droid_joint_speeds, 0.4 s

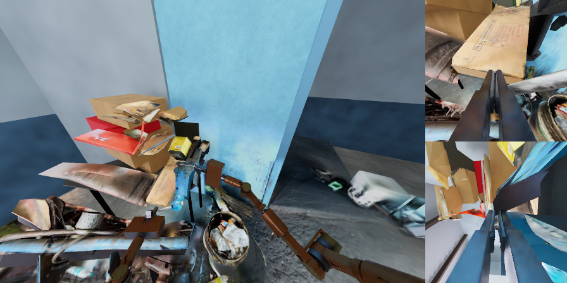R joints 132 -94 -104 -73 91 30 21, 641 58 271, 47 88 8, 0 8 -100, 3. L joints 92 92 -57 -94 76 44 -88, 531 307 58, 97 -2 -26, -2 -100 0, 0. Base. Camera 109 -2 739, 87 -4 -49, -4 -100 0

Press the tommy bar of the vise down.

[0.00, 0.00, -0.01, 0.00, 0.01, 0.00, 0.00, 1.00, -0.03, 0.03, 0.04, 0.14, 0.09, -0.02, -0.11, 1.00, 0.000, 0.000, 0.000]
